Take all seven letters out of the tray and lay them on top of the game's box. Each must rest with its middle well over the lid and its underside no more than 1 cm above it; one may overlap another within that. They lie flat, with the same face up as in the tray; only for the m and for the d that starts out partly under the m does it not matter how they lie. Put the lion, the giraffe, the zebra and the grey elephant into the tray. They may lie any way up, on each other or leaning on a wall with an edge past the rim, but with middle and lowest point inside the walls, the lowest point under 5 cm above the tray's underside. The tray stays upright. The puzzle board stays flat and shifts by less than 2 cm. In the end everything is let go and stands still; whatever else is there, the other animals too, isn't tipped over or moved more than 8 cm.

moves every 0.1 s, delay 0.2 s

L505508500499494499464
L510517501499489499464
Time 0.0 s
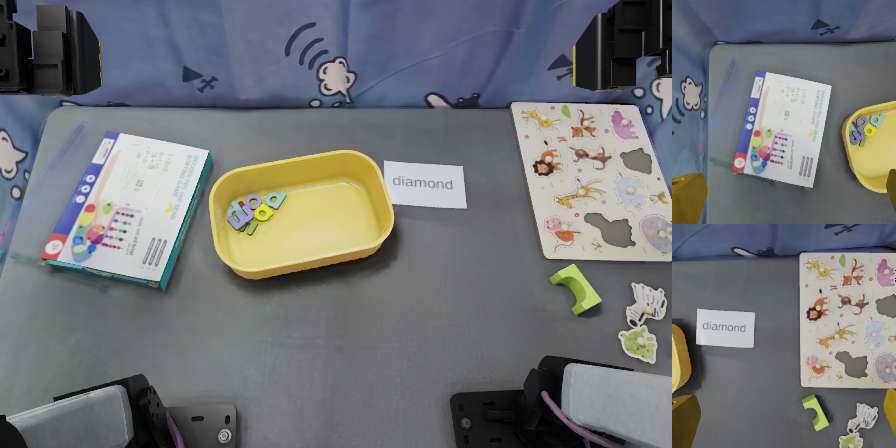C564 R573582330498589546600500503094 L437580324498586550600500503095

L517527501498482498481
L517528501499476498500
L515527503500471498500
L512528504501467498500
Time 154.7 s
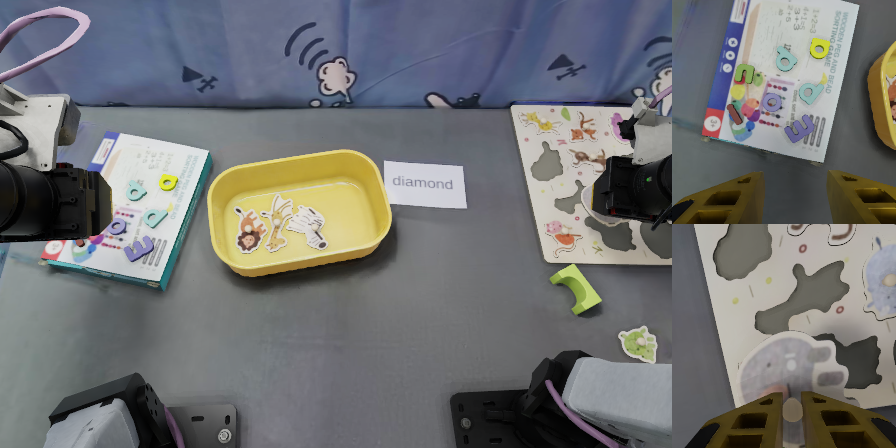C564 R590636326502595533599502490009 L437613309498591542600499506032

R470493500500501498492
R461493500500500498492
R472493499
R474493499500502498492
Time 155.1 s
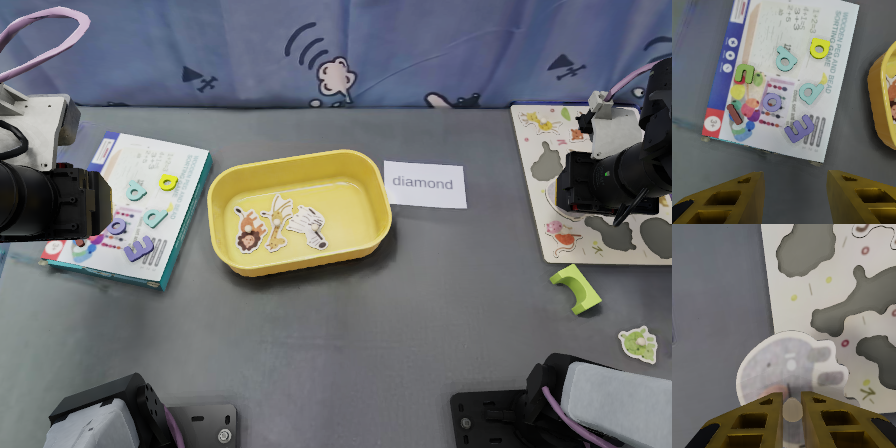C564 R578635327500595532600502496009 L437613309498591542600499506032

R472493500500502498492
R463492501501500498492
R473491501
R475490503502503498492
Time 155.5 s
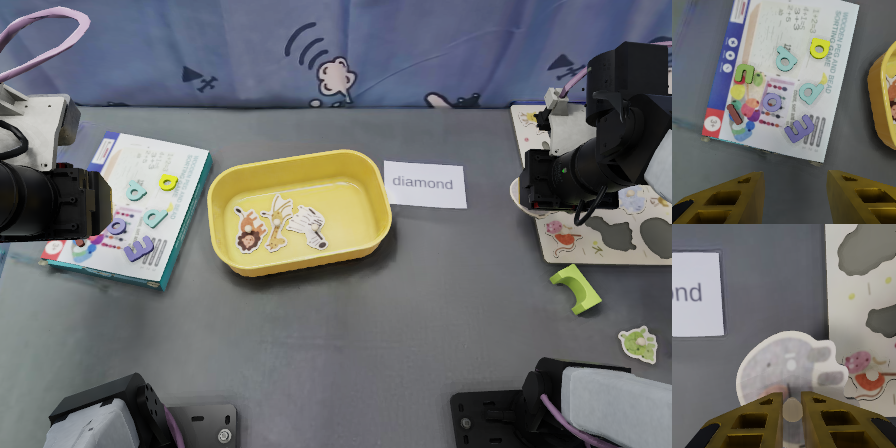C564 R566635327498595531600502501009 L437613309498591542600499506032

R473489505502502498492
R464488507503500498492
R473488508503501498492
R474489508503502498492
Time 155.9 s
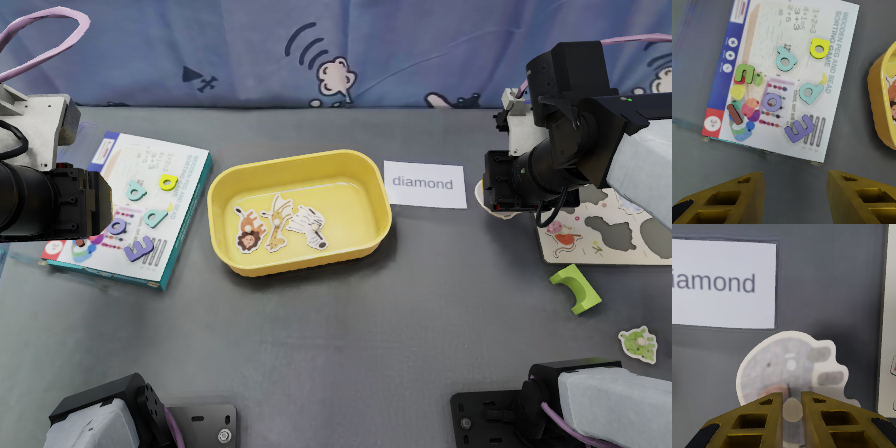C564 R557635327497595530600502504009 L437613309498591542600499506032

R471488509503502498492
R464488510503500498492
R473488509504501498492
R474488508504502498492
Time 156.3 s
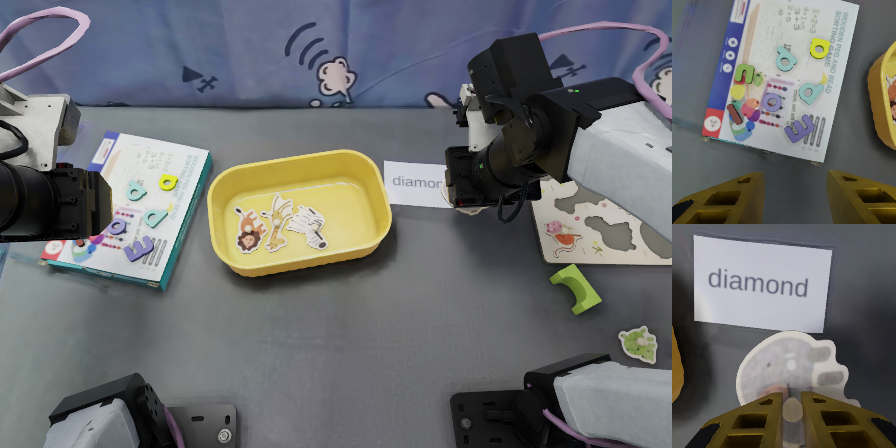C564 R543634328495596529599502510009 L437613309498591542600499506032

R470488508504501498492
R462488510504500498492
R471489509504501499492
R473490509504501499492
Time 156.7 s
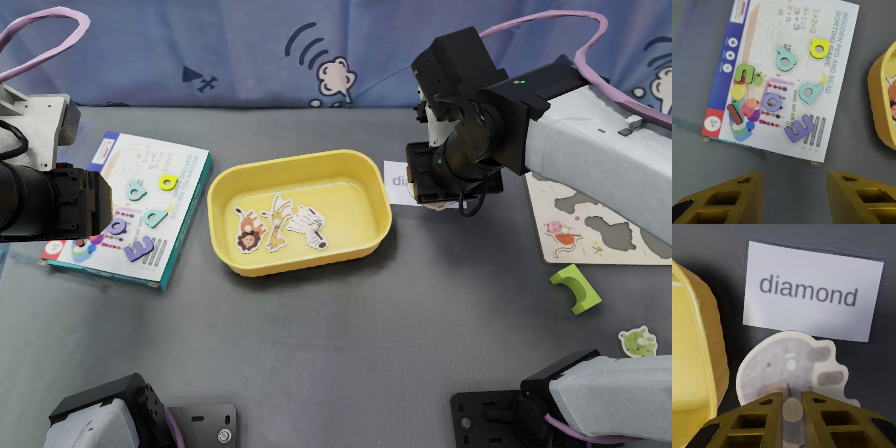C564 R532633329495596529599501514009 L437613309498591542600499506032

R470491509504501499492
R464491511504500498492
R469492508504500499492
R477494508504501499492
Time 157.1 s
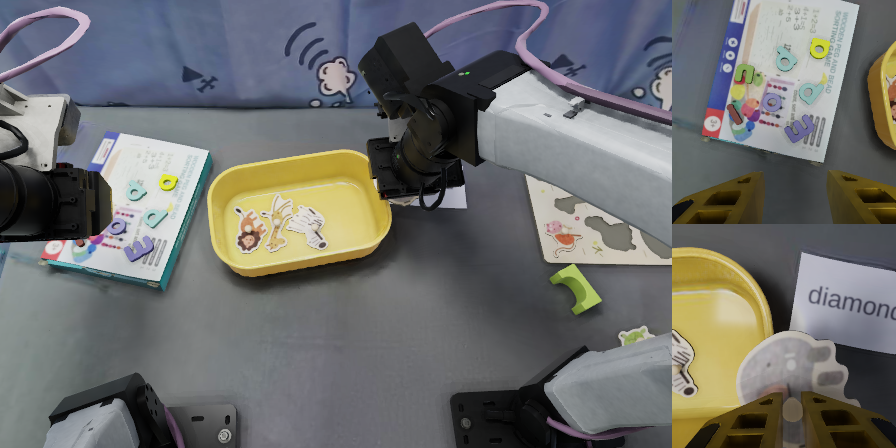C564 R521634331494596529598501518009 L437613309498591542600499506032

R482496508504502499492
R482497509504501499492
R482497509505501499492
R484495509505501500492
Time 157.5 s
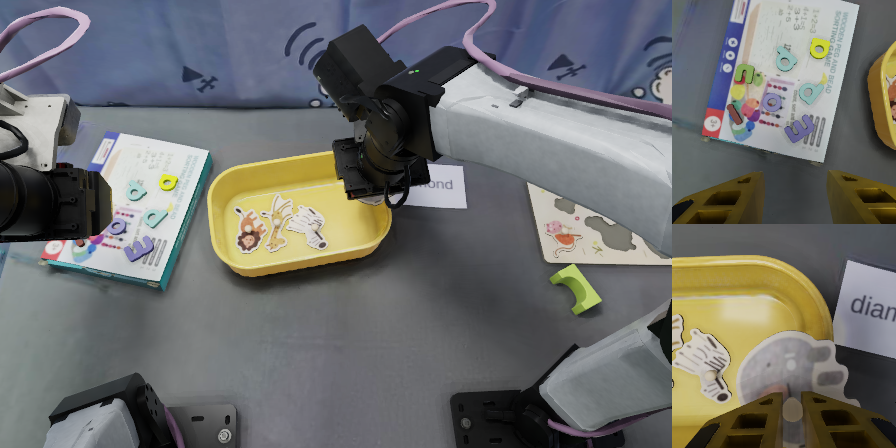C564 R514635331494596527598501520009 L437613309498591542600499506032

R486493510506502500492
R488492510506502500492
R488492509506502500492
R488493509505501500492
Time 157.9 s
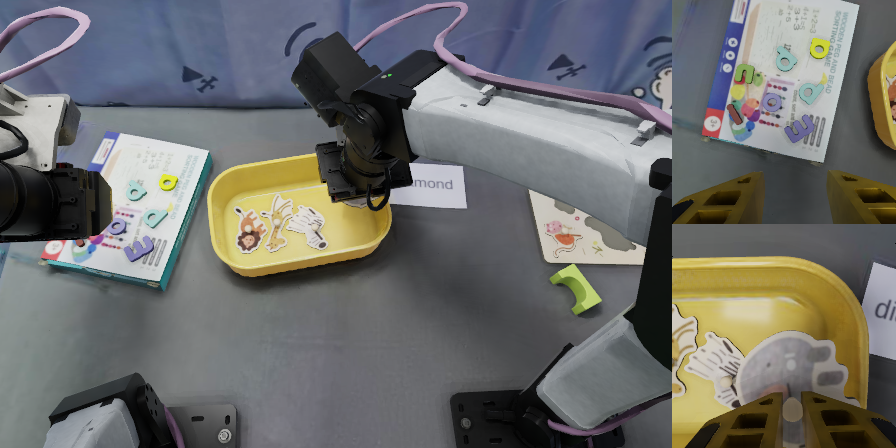C564 R510637331494596527598501521009 L437613309498591542600499506032

R488493509505501500492
R491492509505502500492
R494491508505502500492
R496490508505502500492
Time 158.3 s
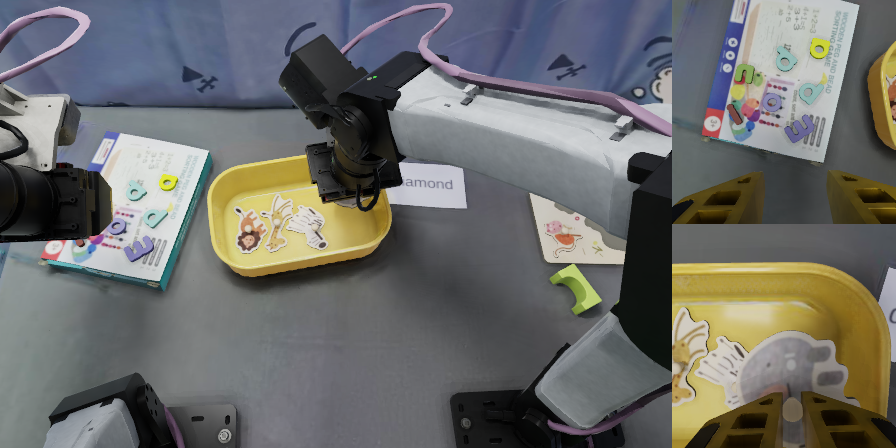C564 R508638332493596527598500522009 L437613309498591542600499506032

R497490508505502500492
R497490508505502500492
R497490508505502500492
R497492507505502500492
R499495504503501499492
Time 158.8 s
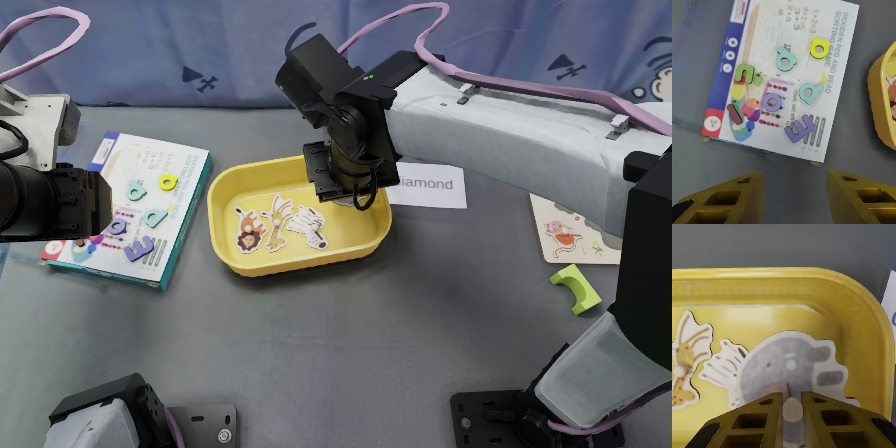C564 R507637333493595529598500521009 L437613309498591542600499506032

R500498502
R500498501
hold
hold
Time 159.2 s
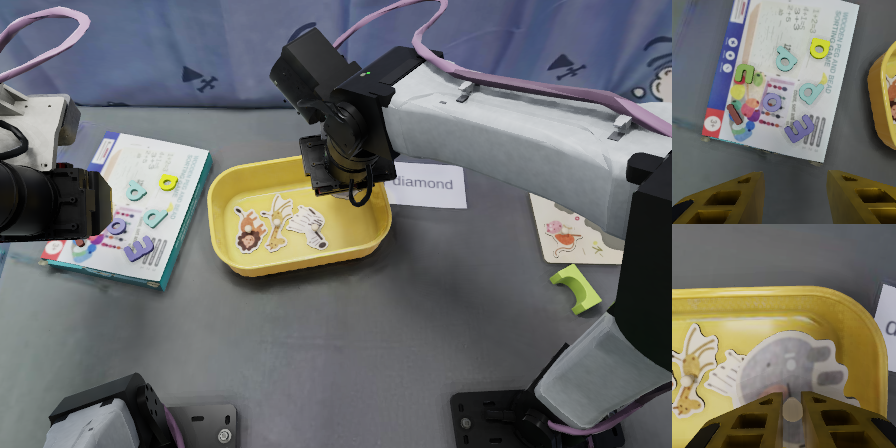C564 R506635334494595532598499520009 L437613309498591542600499506032

R501501498
hold
hold
hold
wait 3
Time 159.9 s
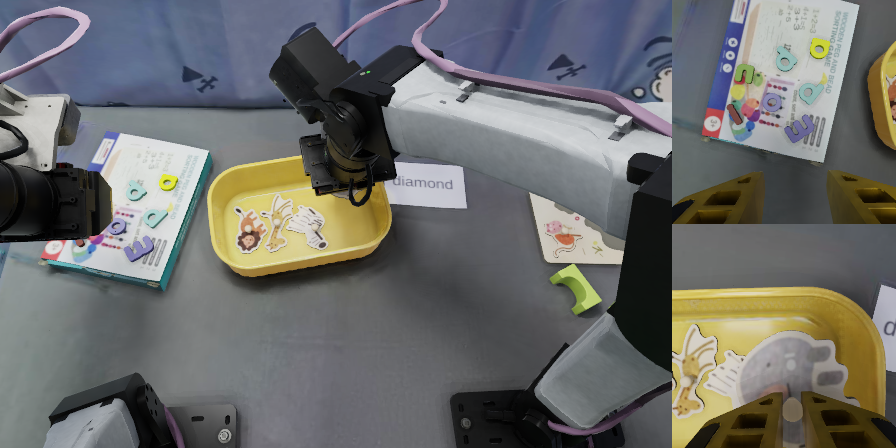C564 R506635334495595532598499520009 L437613309498591542600499506033

R500509500
R499518500
R499528500
R500534500
R500530500
R498523502
R497518503502500503492
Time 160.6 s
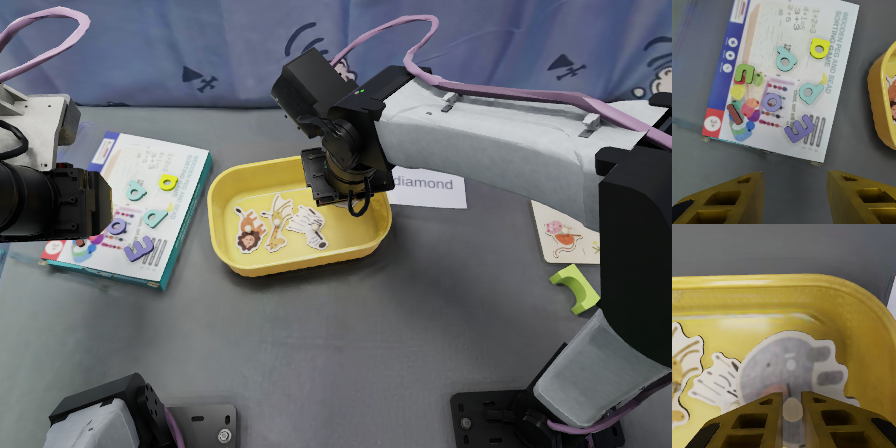C564 R507642333496595530598498520009 L437613309498591542600499506033

R497517503
R499516502
R499513501
R499512500
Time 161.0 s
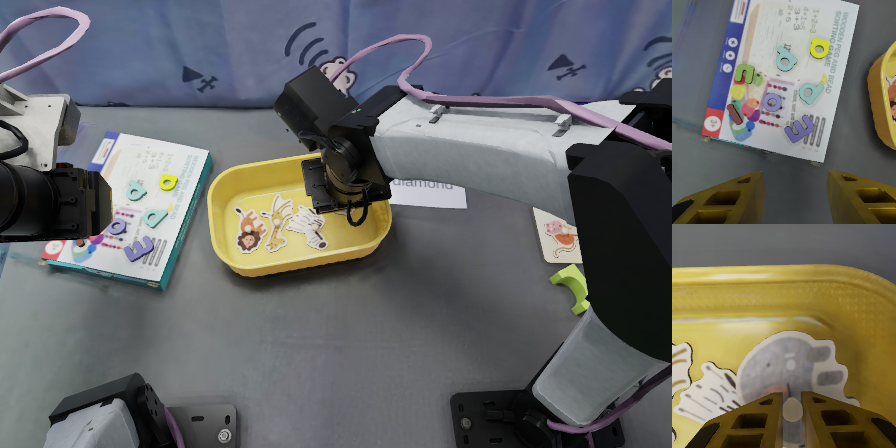C564 R506648334495595532598499520009 L437613309498591542600499506033

R500513500
R501515499
R501514499
R501511499
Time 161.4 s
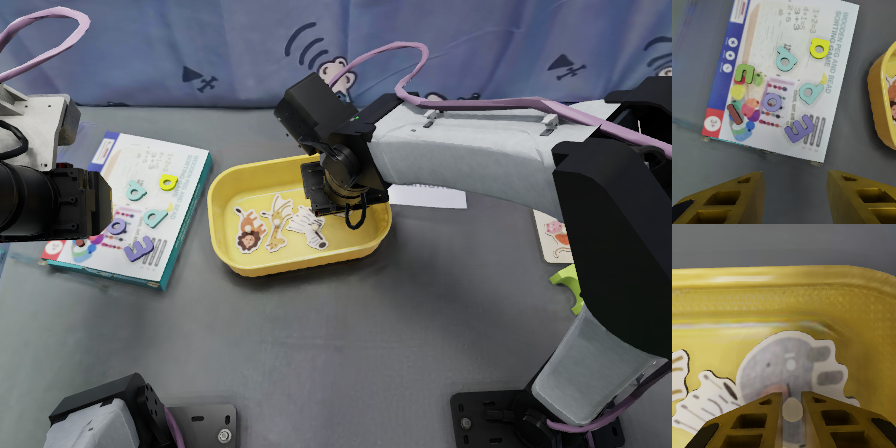C564 R506650334494594532598499520009 L437613309498591542600499506033

R501507499
R501506499
R502506498
R502506498
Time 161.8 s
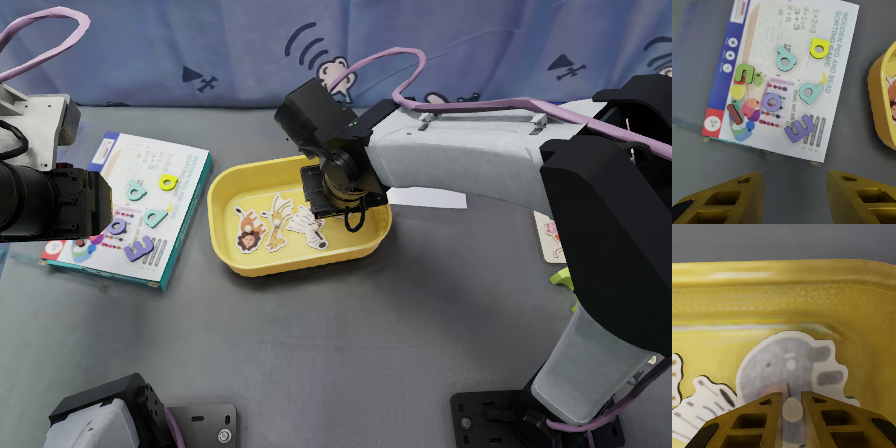C564 R506651334494594533598499520009 L437613309498591542600499506033

R502505498
R501503499
hold
hold
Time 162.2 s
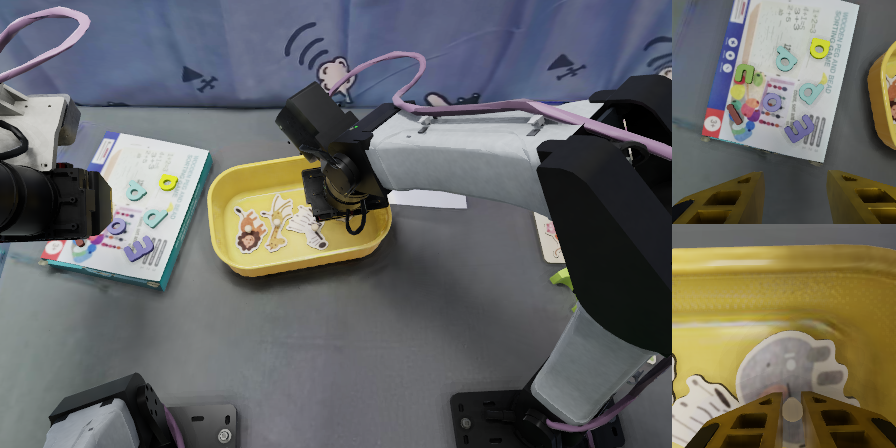C564 R506653334494594532598499520009 L437613309498591542600499506033

hold
hold
hold
R500490499499500499518
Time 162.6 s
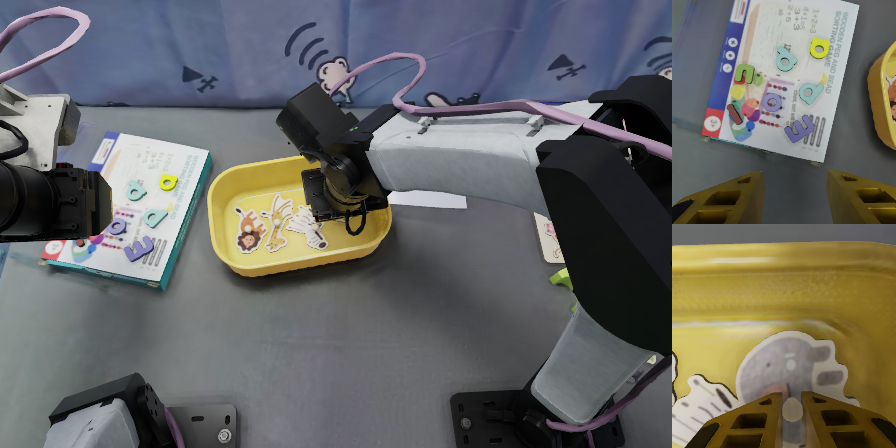C564 R506653334493594532598500520009 L437613309498591542600499506033

R500480499499500499518
R500464500500500500514
R499449502
R506434499
R513425494
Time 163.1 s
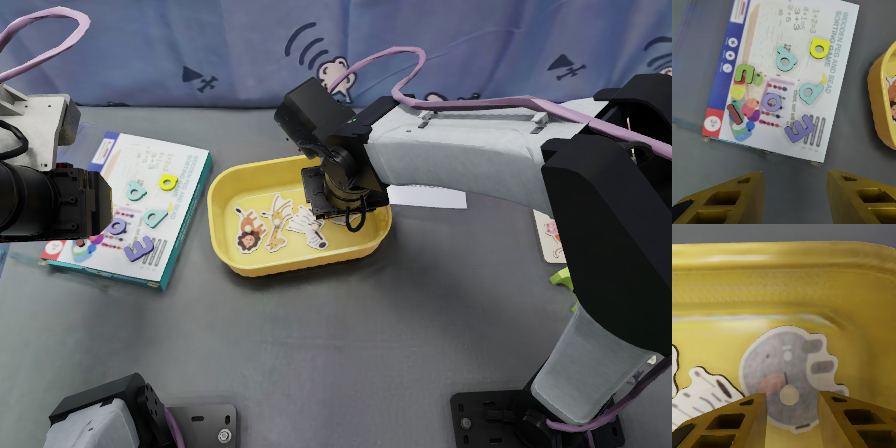C564 R506648333495595530598499520025 L437613309498591542600499506033

R530430484
R545439477
R540461480498500497500
R525479485498499497500
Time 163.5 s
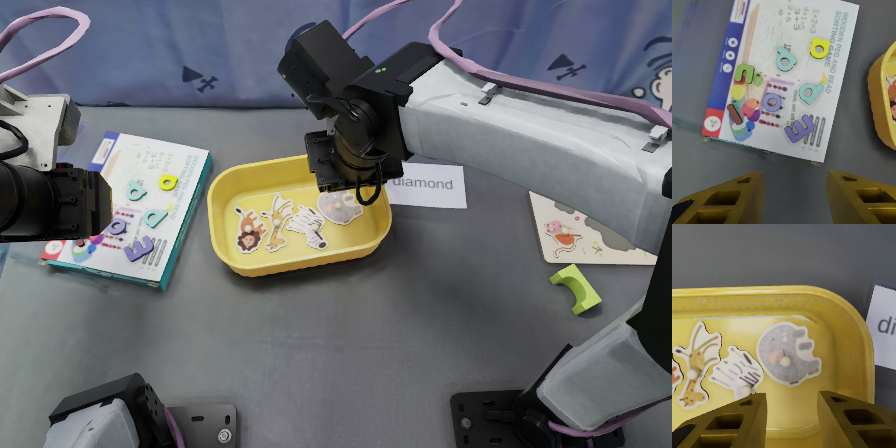C564 R511628332492594534598502520025 L437613309498591542600499506033

R511495490497498497500
R506498494498498498500
R504497496
R504497497
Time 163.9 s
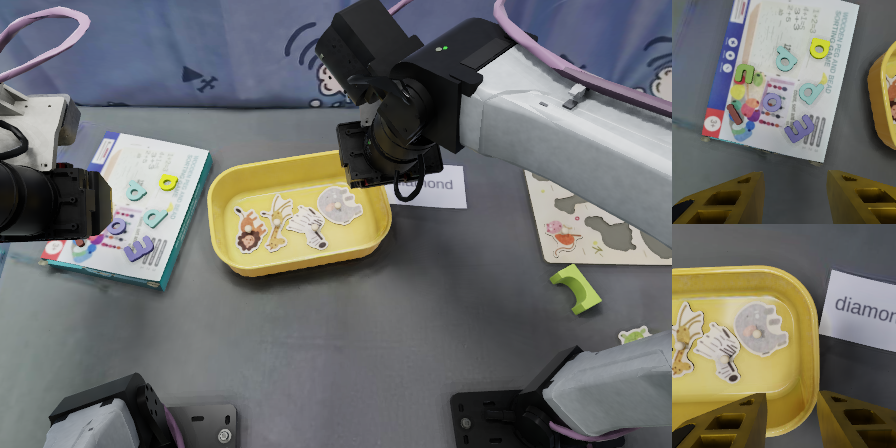C564 R516623329493594532598500520025 L437613309498591542600499506033

R503496498
R502496499
R502496500
R501495501
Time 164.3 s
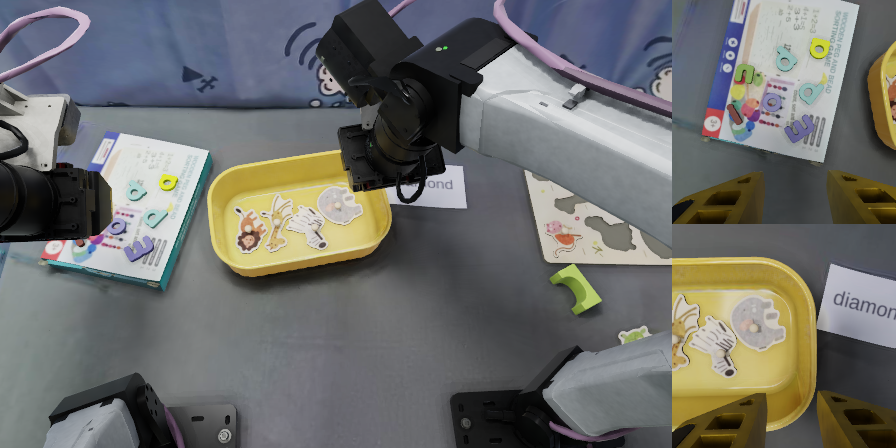C564 R517623328494595531598499521025 L437613309498591542600499506033

R500496501
hold
hold
hold
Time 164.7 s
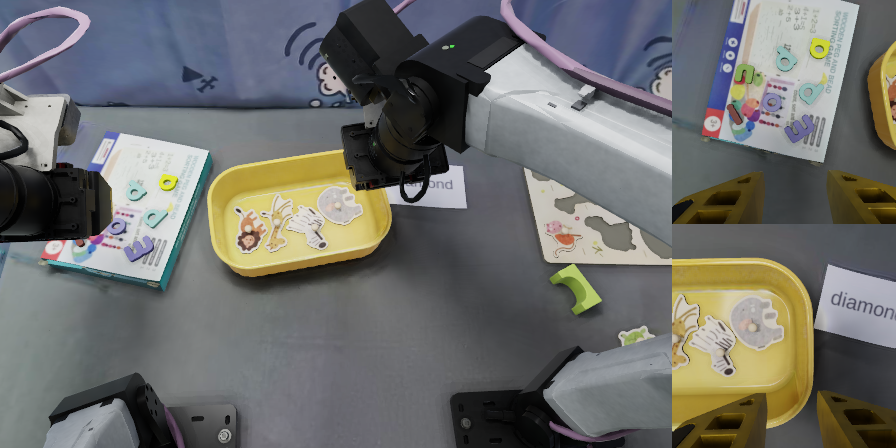C564 R517622328494595532598500521025 L437613309498591542600499506033

hold
hold
hold
hold
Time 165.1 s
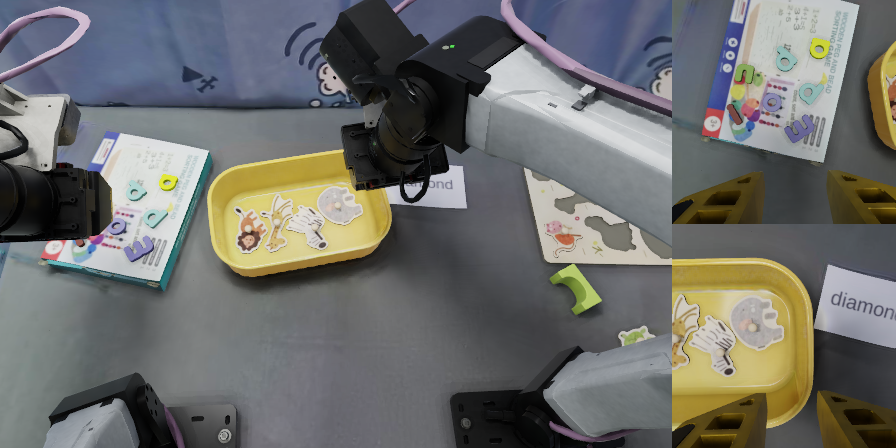C564 R517622328494595532598500521025 L437613309498591542600499506033

hold
hold
hold
hold
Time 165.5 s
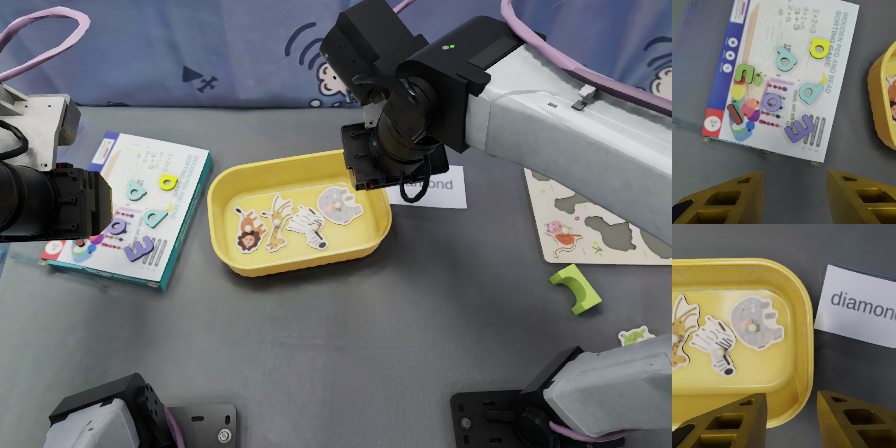C564 R517622328494595532598500521025 L437613309498591542600499506033

hold
hold
hold
hold
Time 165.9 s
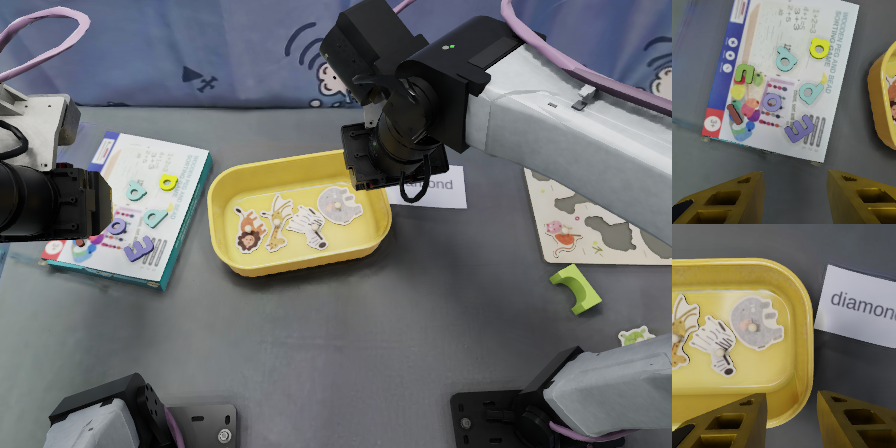C564 R517622328494595532598500521025 L437613309498591542600499506033

done
